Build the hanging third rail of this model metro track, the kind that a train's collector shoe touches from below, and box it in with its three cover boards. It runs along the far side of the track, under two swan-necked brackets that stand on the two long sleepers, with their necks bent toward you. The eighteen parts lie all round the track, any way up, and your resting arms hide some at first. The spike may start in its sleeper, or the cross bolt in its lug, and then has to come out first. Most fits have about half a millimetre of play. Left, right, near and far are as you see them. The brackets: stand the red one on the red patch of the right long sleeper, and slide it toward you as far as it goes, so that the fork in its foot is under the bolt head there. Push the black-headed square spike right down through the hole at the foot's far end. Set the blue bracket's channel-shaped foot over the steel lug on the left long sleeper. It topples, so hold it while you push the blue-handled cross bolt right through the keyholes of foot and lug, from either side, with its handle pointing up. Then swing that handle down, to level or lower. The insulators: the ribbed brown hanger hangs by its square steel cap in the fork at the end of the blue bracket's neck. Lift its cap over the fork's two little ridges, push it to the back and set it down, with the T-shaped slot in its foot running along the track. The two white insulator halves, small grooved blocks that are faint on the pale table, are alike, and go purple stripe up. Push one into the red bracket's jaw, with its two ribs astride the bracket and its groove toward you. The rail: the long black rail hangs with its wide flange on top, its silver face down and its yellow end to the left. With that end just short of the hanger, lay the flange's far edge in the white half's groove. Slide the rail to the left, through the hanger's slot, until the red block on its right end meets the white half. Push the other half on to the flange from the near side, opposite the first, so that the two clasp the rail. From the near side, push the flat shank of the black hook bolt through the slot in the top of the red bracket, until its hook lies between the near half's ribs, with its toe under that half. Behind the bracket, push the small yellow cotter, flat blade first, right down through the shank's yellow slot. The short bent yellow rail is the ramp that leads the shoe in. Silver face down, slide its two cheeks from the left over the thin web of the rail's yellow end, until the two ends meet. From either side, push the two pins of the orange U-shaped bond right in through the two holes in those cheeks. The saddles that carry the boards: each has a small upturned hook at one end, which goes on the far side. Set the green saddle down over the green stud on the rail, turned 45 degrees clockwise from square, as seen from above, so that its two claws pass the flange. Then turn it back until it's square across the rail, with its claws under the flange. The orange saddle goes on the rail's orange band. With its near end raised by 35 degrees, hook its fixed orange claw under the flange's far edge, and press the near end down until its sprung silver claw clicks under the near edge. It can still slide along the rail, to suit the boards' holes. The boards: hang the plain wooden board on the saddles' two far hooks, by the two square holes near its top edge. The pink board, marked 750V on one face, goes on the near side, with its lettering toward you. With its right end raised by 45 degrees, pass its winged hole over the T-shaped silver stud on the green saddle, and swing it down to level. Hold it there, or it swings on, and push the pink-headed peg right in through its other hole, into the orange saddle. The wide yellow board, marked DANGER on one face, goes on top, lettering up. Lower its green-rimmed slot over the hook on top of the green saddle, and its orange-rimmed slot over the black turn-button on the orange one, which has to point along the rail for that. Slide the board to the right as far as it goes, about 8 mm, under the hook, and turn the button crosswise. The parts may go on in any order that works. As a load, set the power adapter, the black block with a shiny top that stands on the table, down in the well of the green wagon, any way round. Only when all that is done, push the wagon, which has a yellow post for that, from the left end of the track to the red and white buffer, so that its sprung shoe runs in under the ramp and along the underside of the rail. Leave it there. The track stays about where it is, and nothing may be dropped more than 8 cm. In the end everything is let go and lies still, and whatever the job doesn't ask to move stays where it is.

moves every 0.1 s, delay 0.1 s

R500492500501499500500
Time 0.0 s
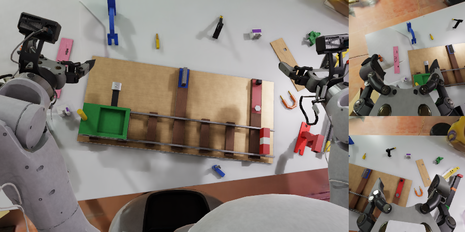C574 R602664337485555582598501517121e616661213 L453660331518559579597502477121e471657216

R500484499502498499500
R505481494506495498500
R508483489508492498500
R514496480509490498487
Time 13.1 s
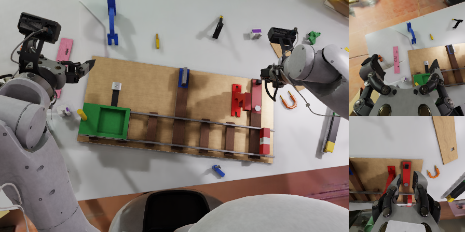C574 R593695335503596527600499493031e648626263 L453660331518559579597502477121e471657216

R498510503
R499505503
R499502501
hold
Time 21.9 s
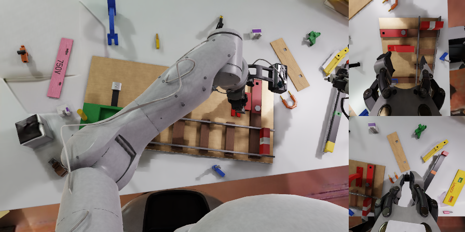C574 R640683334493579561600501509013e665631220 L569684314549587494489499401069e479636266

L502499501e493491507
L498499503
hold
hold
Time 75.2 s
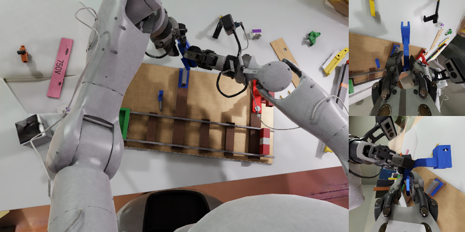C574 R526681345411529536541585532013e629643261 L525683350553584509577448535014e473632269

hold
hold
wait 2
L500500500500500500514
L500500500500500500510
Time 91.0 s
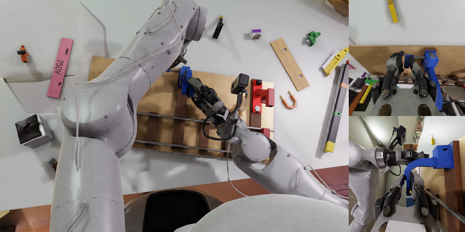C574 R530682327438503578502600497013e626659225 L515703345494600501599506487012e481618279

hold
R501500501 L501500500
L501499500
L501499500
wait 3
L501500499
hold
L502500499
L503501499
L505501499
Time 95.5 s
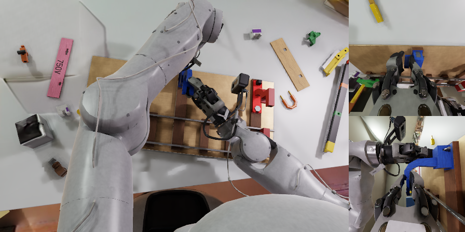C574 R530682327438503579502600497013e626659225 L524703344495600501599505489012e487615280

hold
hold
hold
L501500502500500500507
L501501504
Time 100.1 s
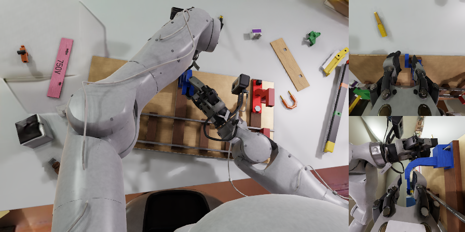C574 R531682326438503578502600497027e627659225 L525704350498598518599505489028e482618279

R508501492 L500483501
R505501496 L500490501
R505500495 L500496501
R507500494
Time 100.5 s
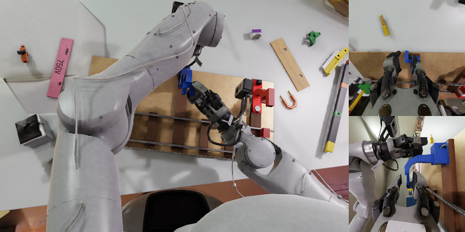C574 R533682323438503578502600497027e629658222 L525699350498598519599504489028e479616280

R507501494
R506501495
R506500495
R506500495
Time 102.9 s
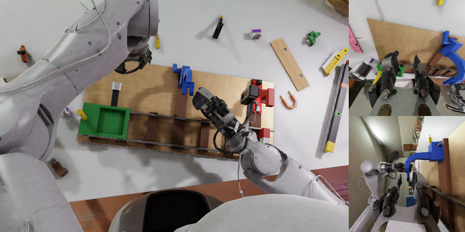C574 R536682319438503578502600497027e633657219 L488690335500600500600500508037e447610271

L445502475492491497505
L444502475492491498500
L445503474492492498505e476487481
L444503475492491498500e479487482
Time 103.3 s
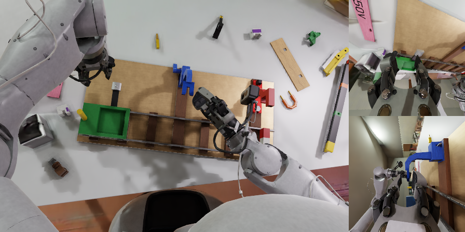C574 R536682319438503578502600497027e633657219 L465691325504599488598498519043e435608262

L445503478493492499500
L450504478494492499500
L464511480495493499500
L474516483495495499500
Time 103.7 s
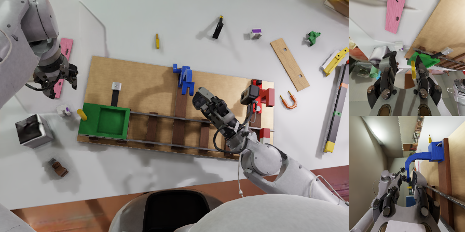C574 R536682319438503578502600497027e633657219 L443692315508597479595499532046e429605256

L489520488497497499500
L497521491e503502503
L503517494e503499505
L500511497
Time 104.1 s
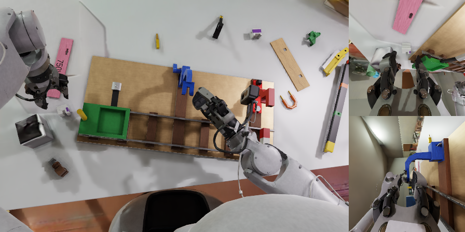C574 R536682319438503578502600497027e633657219 L440699311510597476594499534046e428606255

L501505501
L501502501
L501502500
L502502500
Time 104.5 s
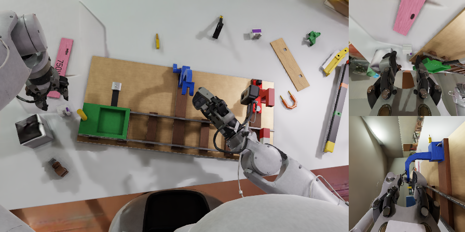C574 R536682319438503578502600497027e633657219 L439701311509597476594499534046e429606256

L502502500
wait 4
L501508498
L501515497499501500500
L502517495
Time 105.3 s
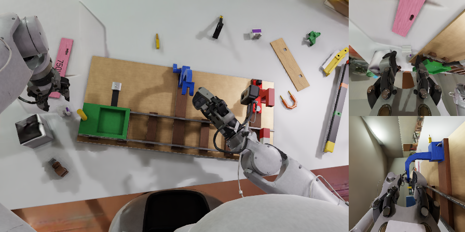C574 R536682319438503578502600497027e633657219 L440704311510597476594499533046e429607256

L502515496
L501512496
L501510497
L500507498
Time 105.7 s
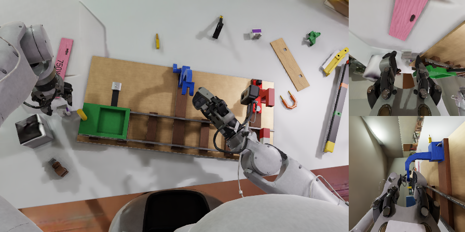C574 R536682319438503578502600497027e633657219 L440709310509597476594499533046e431609257

L500505498
L500502499500500500460
L501501500500500500460e500495503
L501500500500500500468e500495503
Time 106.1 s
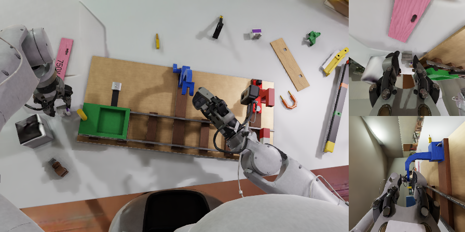C574 R536682319438503578502600497027e633657219 L441711309510596475594499534030e431610257

L499500500500501500471
L499500500500501500471
L499500500500500500471
L500497500
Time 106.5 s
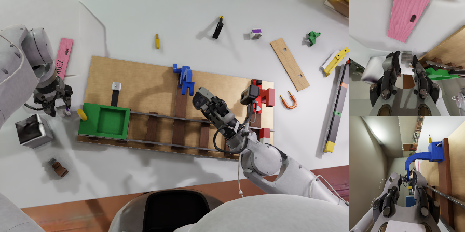C574 R536682319438503578502600497027e633657219 L441711309510596475594499533030e431609258

L500494500
L500487500
L499482501
L498478502
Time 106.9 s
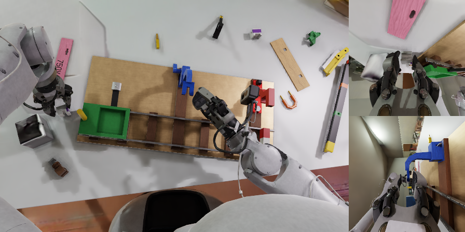C574 R536682319438503578502600497027e633657219 L441708309510596475594499533030e430608257

L498475501
L499484502
L499494502
L500498501
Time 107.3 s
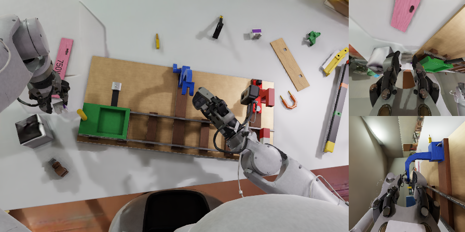C574 R536682319438503578502600497027e633657219 L441701309510596475594499533030e428604255

L500498501
L500498501
L500498501
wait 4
R504500496501499499500 L500492500
R507500491 L500484500
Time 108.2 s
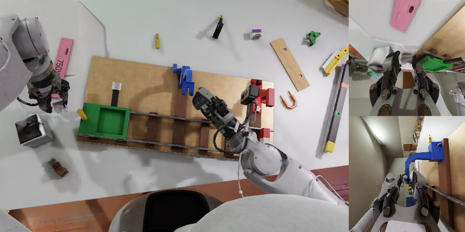C574 R537682318438503578502600498027e635656219 L441700309510596475594499533030e427603255

R509501486502497496500 L507480507
R510502484503495493500 L514479512501499499490
R510503480504492489500 L528482522504498495490
R509504477505490487500 L538485530505497492490
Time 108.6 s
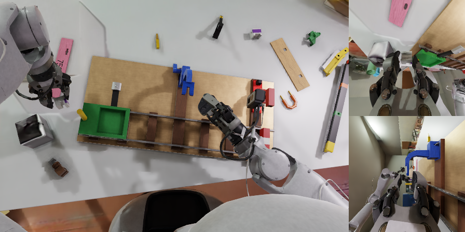C574 R540682313434505575510600502027e640653217 L445693312512596476594497535030e427601256

R507505473506488486506 L548489531507496489490e510501513
R506507469506487484506 L553491530508494486490e508503509
R504507470506488485500 L555493522507494486490
R503507474505489487500 L558495517508493486490
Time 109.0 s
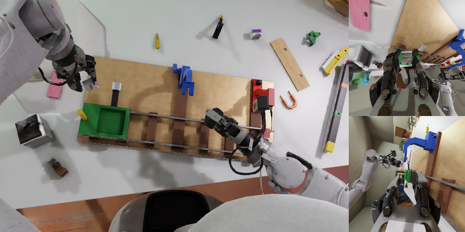C574 R542684303425514564530595514032e650647218 L465688323530594487589477540030e430602259

R499507480504490489500 L561499505508494485490
R496506485504491490500 L561502497507494485490
R492507491504492491506 L557506485506493485490
R488507496504493491506 L556508477507494485490e494529471
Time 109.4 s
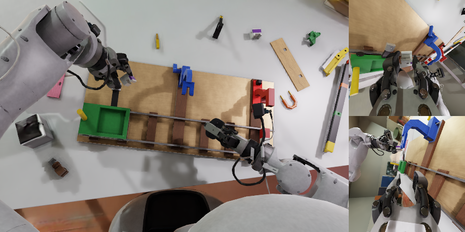C574 R542687295420524555542587524034e654643219 L490687326551586502577454545030e429609255

R484508502505492490500 L551511469506494486490e494530466
R480507506505491490500 L550511465506494485490
R481506509504493492500 L541513463503496490490
R482504508503495495500 L535514463501498495490
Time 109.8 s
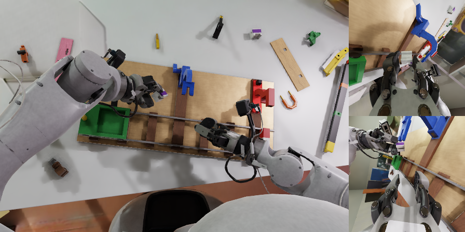C574 R536691296418533547552578535038e651645224 L511691314566573515561435545030e427618244

R485504506501497497500 L526509473
R487504505501498498500 L518507479
R489503503e489508501 L512505487
R491503502e491507499 L509504490
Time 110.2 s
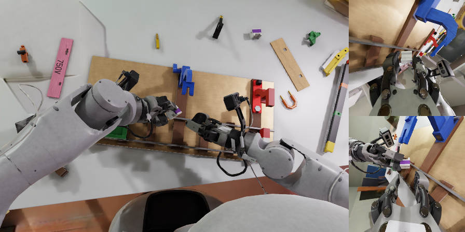C574 R530692299418536545554575539038e647648228 L520694304568571517559433545030e427622239

R495501502 L505502495
R498501500 L503502498
L502501499
hold
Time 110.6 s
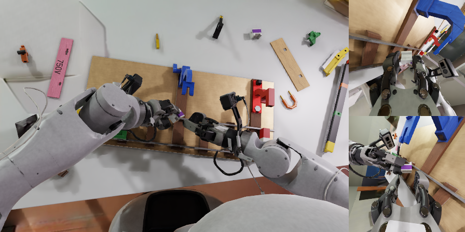C574 R529693299418536545554575539038e645649228 L522695302568571517559433545030e427622239

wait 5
R494502503
R488504506499499500500
R490503504
R491502503
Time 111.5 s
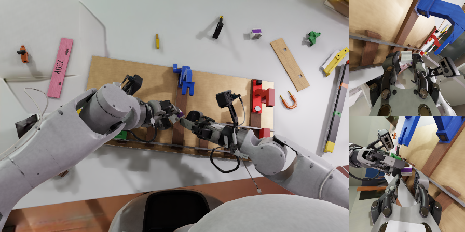C574 R526694301418536544554575539038e642651230 L522695302568571517559433545030e427623239

R491503502
R490503502
R493503502
R494502501
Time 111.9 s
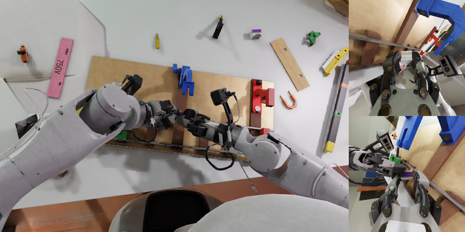C574 R523695302418536544553575538038e639652231 L522695302568571517559433545030e427623239

R494502501
R493502501
R495502501
R496501500
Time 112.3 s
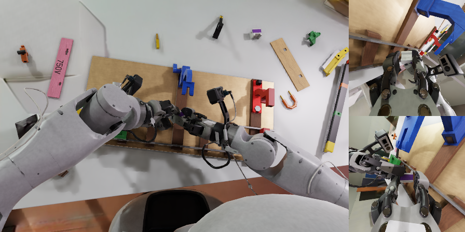C574 R521696303418536544553575538038e637653232 L522695302568571517559433545030e427623239

R497501500
R497501500
hold
R499500499500499500462
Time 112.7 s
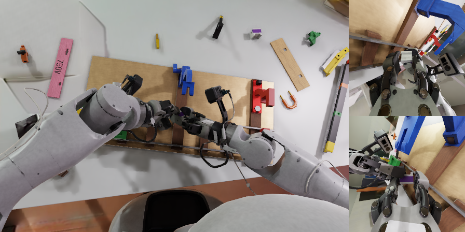C574 R521696304418536544554575538038e637653233 L522695302568571517559433545030e427623239

R499500498500499500462
R500500499500500500469
R500500499500500500469
R500500499500500500469
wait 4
L500500500500500500514
L500500500500500500510
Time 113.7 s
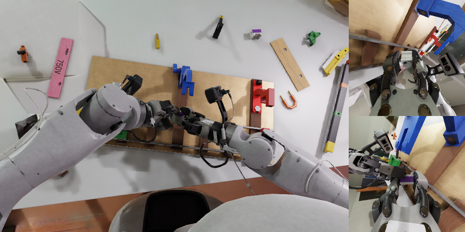C574 R520696304418536544553575539032e637653233 L522695302568571517559433546030e427623239

L499500500500500500508
hold
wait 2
L497498500
L495496499
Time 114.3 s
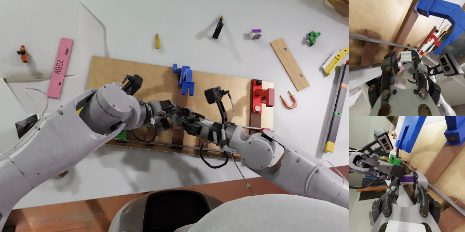C574 R520696303418536543553575539032e637653233 L522695302568571516559433546039e427622238

L492492499
L490489498
L484483497
L480479495
